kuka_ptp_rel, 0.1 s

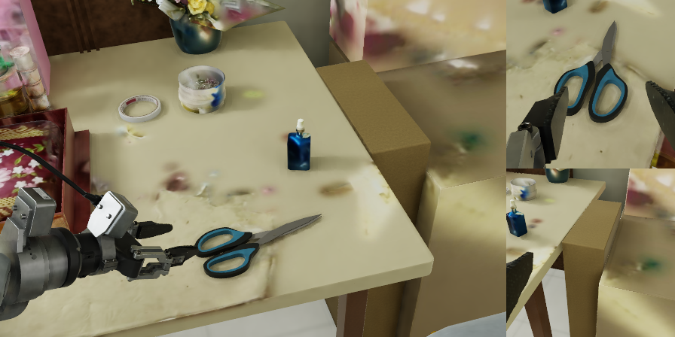R joints -99 63 74 134 40 -31 -25, 423 -338 218, 94 23 -24, 24 -97 3, 100. L joints 49 -31 -18 -94 -36 20 57, 511 221 106, 41 -76 -50, -88 -48 1, 54. Camera -58 227 696, 75 -15 -64, -24 -97 -5

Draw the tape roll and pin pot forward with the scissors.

L: PTP_REL {A1 -5.75, A2 -3.68, A3 5.19, A4 5.93, A5 3.21, A6 -3.33, A7 3.49}
L: GRIP(44.4)
